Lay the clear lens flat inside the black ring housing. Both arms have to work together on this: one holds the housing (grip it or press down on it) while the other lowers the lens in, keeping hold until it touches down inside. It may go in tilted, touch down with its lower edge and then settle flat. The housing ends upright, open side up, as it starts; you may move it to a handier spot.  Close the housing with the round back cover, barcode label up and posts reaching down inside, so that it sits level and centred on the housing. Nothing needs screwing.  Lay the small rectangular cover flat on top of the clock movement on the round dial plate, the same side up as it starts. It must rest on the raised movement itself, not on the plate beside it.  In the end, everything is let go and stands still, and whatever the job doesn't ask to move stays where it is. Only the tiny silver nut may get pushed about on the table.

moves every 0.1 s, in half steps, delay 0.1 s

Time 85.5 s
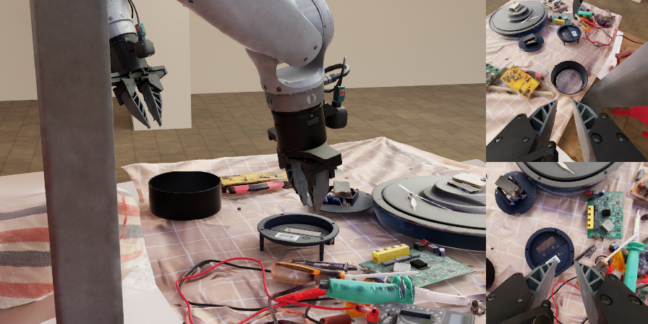C517 R525591483518598512551501414027e467489424 L458578552542582461432501427024e418458614

R509500496e517494497 L491496502
R505500495 L499498496
R501500496 L499498496
L499498496
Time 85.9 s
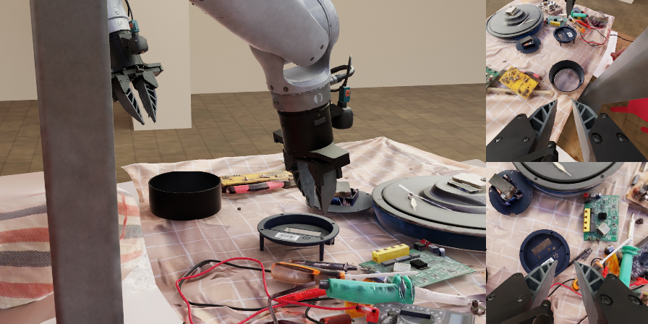C517 R526591483518598511551501414027e469488424 L457578553542582461431501428024e418456615

L499498496
hold
hold
hold
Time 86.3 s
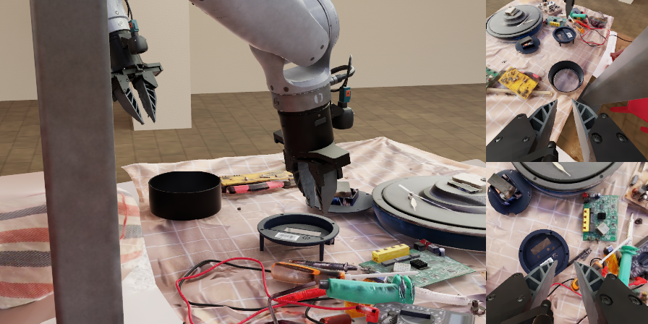C517 R526591482518598511551500414027e469488425 L457578552541582461431500428024e418456615

R502514500
R504528501
R504540501
R506546503
R504538503
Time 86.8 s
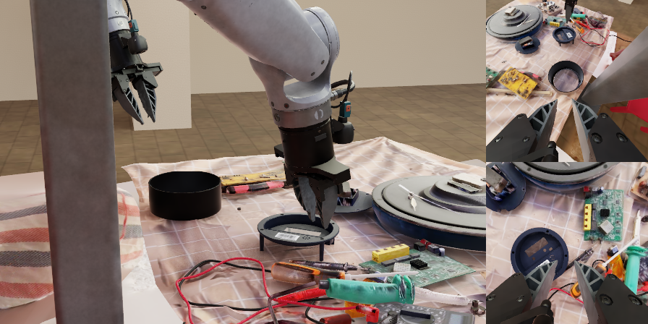C517 R526599482518598511551500414027e471489427 L457578552541582461431500428024e418456615

R501528504
R501516504
R502508502
R504502503500500500472
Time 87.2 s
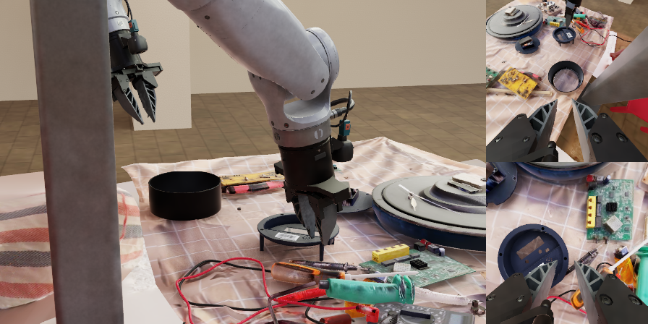C517 R526603482518598511551500414027e472490431 L457578552541582461431500428024e418456615

R502500502500500500472
R502500502500500500486
R502500502500500500490
R502500502500500500490
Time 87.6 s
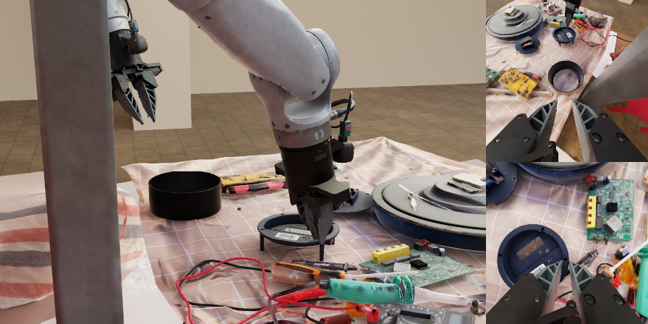C517 R526603482518598511551500414010e472490431 L457578552541582461431500428024e418456615

R502500500500498500490
R500492500
R500482500
R489464512500496500490
R479450522500492500490
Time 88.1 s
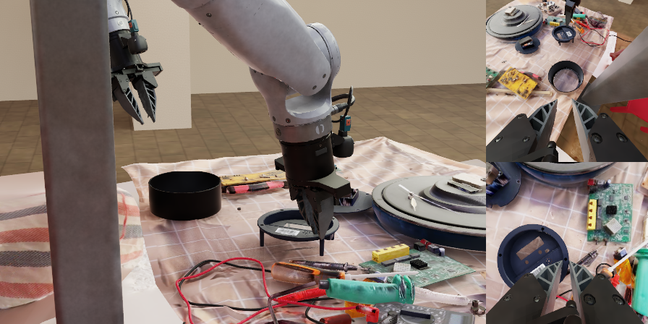C517 R526599483518598510553500415010e472490429 L457578552541582461431500428024e418456615

R461448545502484500490e497490475
R448452559502478500490e501492484
R435462575500472500490
R431470584500470498490
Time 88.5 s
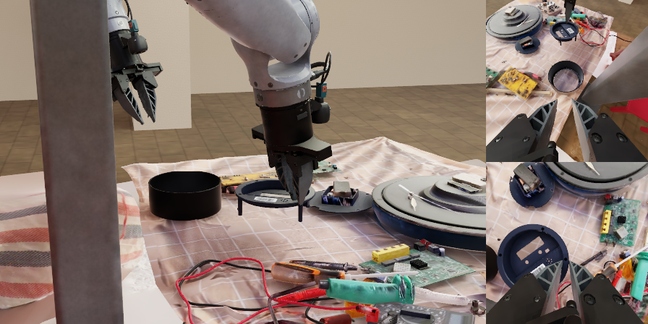C517 R517590494516598512564499423010e471489427 L457578552541582461431500428024e418456615

R423486591502468500490
R424496589502468502490e516508534
R428498590502470500490e523508541
R434498589502470498490
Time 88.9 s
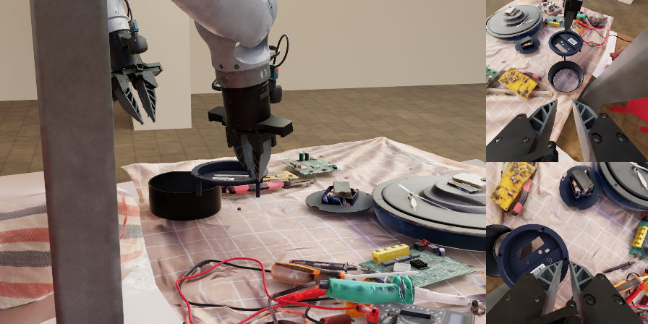C517 R501588511513598516580500440010e472491433 L457578552541582461431500428024e418456615

R432498589502468500490
R430498588502468500490
R448498567502478500490
R467498545502486500490e522498535
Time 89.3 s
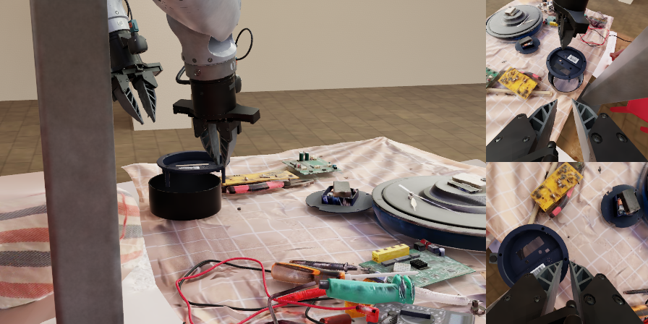C517 R488588527509598519590500457010e474493442 L457578552541582461431500428024e418456615

R488500518500494500490e521496516
R503500507
R502500500
hold
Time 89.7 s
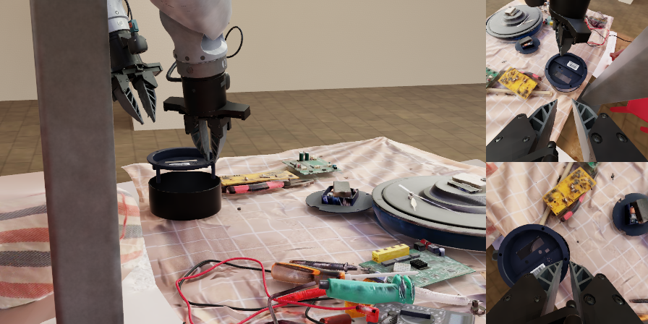C517 R487588529509598519591500459010e476493445 L457578552541582461431500428024e418456615

hold
R500502500
R502504498
R502506498
R504506499
R502506498e524490505
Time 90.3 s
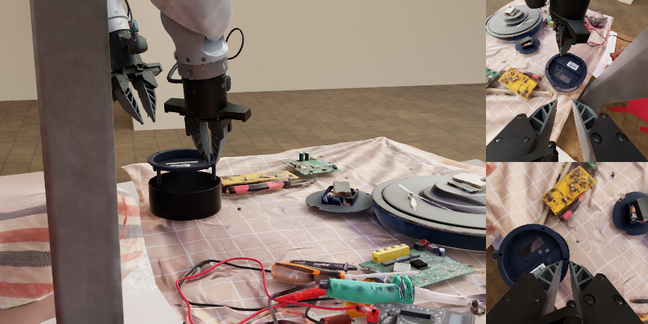C517 R487589529508598519591500459010e477492445 L457578552541582461431500428024e418456615

R502506500e527490507
R509508498
R506510499
R500512502
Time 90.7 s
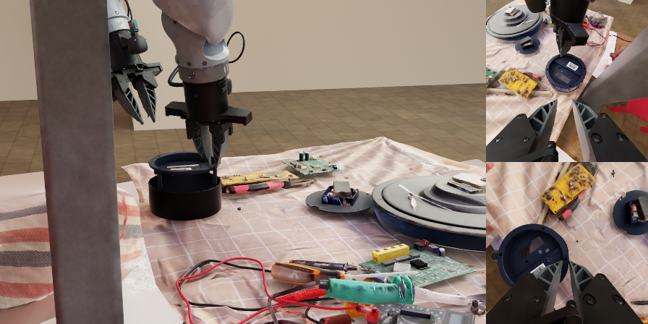C517 R487591529508598519591500459010e480491446 L457578552541582461431500428024e418456615

R500510502
R500508500e515494507
R500506500e519492508
R506502499
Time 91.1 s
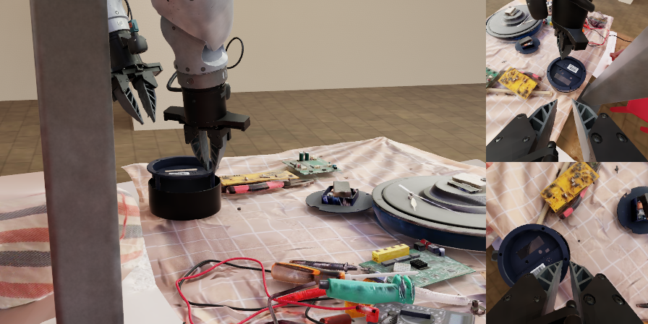C517 R486592529508598519591501459010e481491447 L457578552541582461431500428024e418456615

R504500501
hold
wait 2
R500506500
R500510500
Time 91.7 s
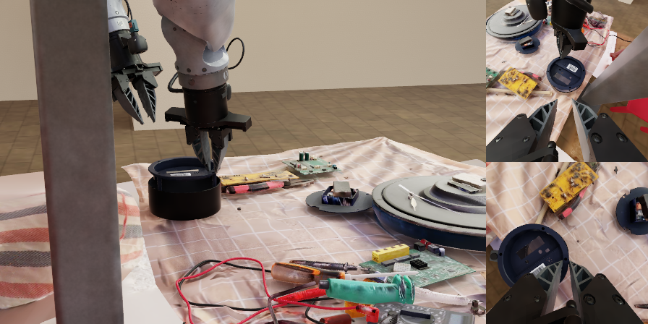C517 R487593529509598519591500459010e482491448 L457578552541582461431500428024e418456615

R500518500
R500524502
R500520500
R498512502
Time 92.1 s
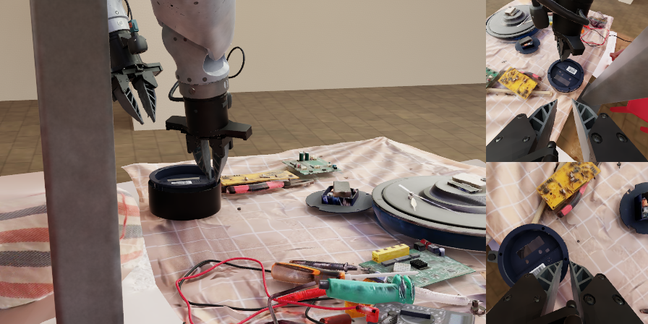C517 R487597529509598519591500459010e482491450 L457578552541582461431500428024e418456615

R498506502500500500514
R498502502500500500514e509496504
R498500500500500500511e511494504
R504500499
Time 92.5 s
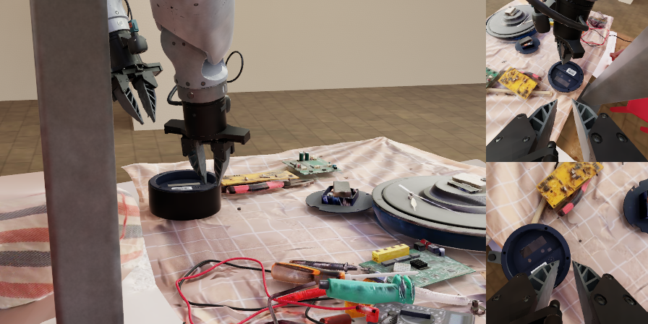C517 R487598529509598519591500459023e482491450 L457578552541582461431500428024e418456615

R504484501
R500470500
R518448493
R536432484
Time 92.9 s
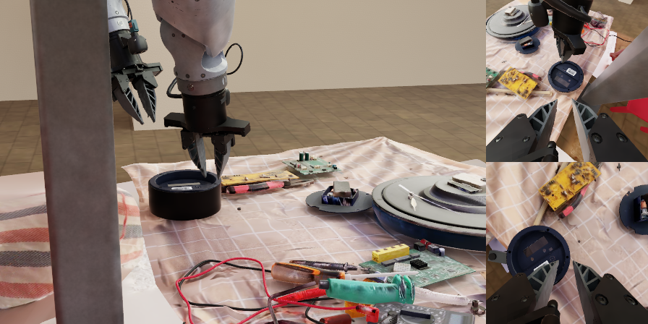C517 R487592529508598519591500460023e484489447 L457578552541582461431500428024e418456615

R566430474
R583436463
R572454467e553454467
R551468477e549458481
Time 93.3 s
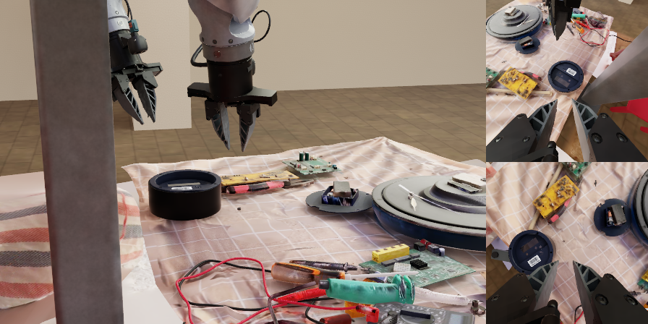C517 R500579523508598519591501458023e490484440 L457578552541582461431500428024e418456615

R529484487
R513494494
hold
hold
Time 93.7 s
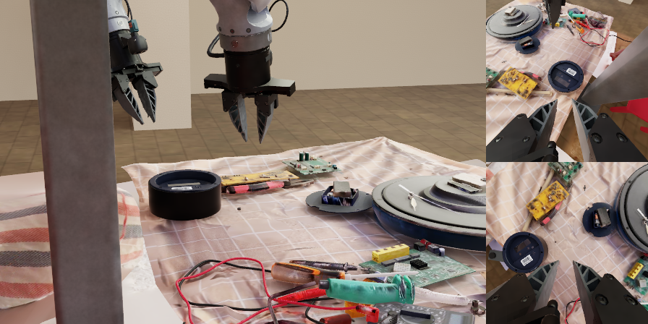C517 R503577522509598519591499459023e495480439 L457578552541582461431500428024e418456615

hold
hold
hold
hold
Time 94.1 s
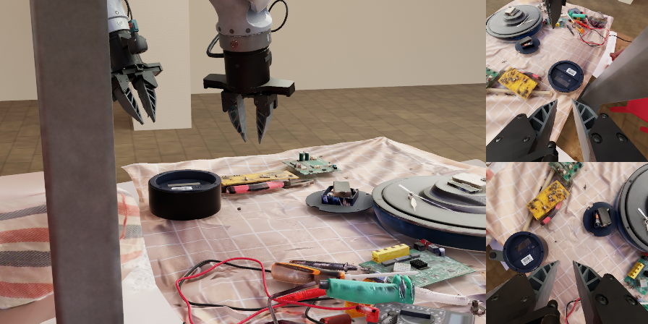C517 R503577522509598519591500459023e495480438 L457578552541582461431500428024e418456615

hold
hold
hold
hold
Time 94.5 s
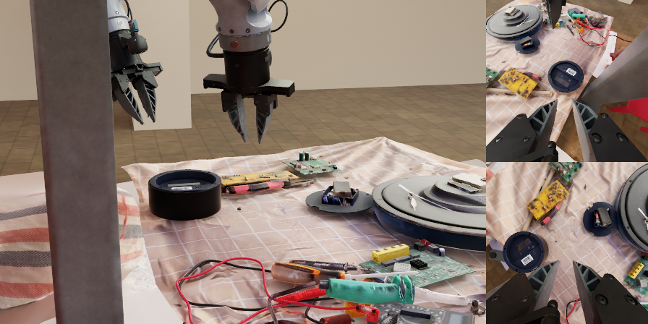C517 R503577522509598519591500459023e495480438 L457578552541582461431500428024e418456615

hold
hold
hold
hold
